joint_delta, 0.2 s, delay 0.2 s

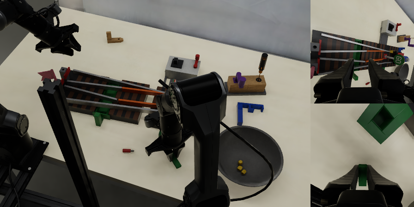R joints 38 103 -40 0 38 -8, 170 -141 17, -9 -10 -99, 76 -65 0, 15. L joints 13 76 -53 -37 60 9, 291 247 207, 40 -43 -81, 28 -78 56, 28. Camera -360 -317 960, 57 25 -78, 40 -92 0

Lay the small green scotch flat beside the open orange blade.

R508441447503599470485 L500500500500500500501
